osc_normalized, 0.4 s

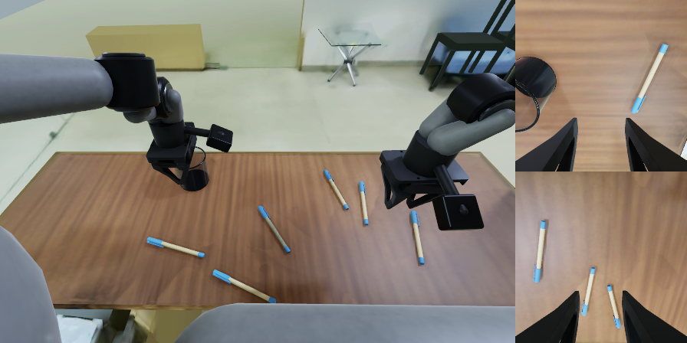R 337 -181 188, -1 -2 -100, -3 100 -2, 35. L 427 219 161, 0 0 -100, -100 -1 0, 39. Base. Camera 66 61 538, 70 1 -72, 1 -100 0

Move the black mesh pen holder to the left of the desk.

[0.000, 0.000, 0.000, 0.000, 0.000, 0.000, 0.21, 0.472, 0.160, -0.128, 0.000, -0.002, 0.012, 0.13, 0.002, 0.000, -0.001]
